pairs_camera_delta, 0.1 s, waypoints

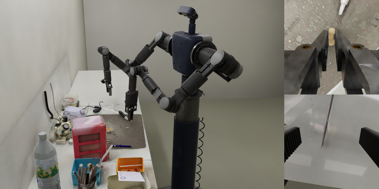R -253 -5 2283, 5 94 35, -31 -32 90, 74. L -79 159 1967, -7 91 41, 71 -24 66, 9. Camera 866, 0 -94 -34

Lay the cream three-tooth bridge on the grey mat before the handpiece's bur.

R: position x=+0 y=+0 z=+0 rotation rx=+0.0 ry=+0.1 rz=+0.0 | L: position x=+1 y=+2 z=+2 rotation rx=+0.3 ry=+0.0 rz=+0.0 grip=-5
